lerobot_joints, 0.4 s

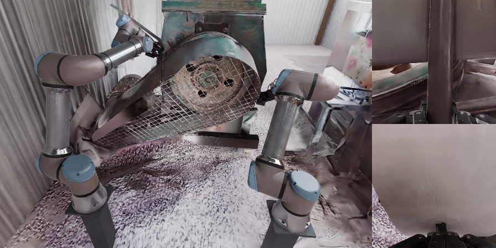R joints 68 -49 69 -70 -32 28, 724 -361 698, 1 91 -41, 95 11 29, 0. L joints 72 -69 66 -126 -117 -24, 737 221 975, 39 -61 -69, 19 79 -59, 33. Camera -596 -49 1368, 83 8 -55, 9 -100 1
{"right_j1.pos": 67.5, "right_j2.pos": -49.3, "right_j3.pos": 68.8, "right_j4.pos": -69.8, "right_j5.pos": -31.7, "right_j6.pos": 28.0, "right_grip.pos": 0, "left_j1.pos": 71.9, "left_j2.pos": -69.0, "left_j3.pos": 66.1, "left_j4.pos": -125.7, "left_j5.pos": -117.4, "left_j6.pos": -24.0, "left_grip.pos": 37}

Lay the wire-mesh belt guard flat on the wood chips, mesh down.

{"right_j1.pos": 67.2, "right_j2.pos": -49.1, "right_j3.pos": 69.0, "right_j4.pos": -68.5, "right_j5.pos": -32.2, "right_j6.pos": 23.8, "right_grip.pos": 0, "left_j1.pos": 69.8, "left_j2.pos": -75.6, "left_j3.pos": 76.3, "left_j4.pos": -134.5, "left_j5.pos": -115.1, "left_j6.pos": -26.3, "left_grip.pos": 0}
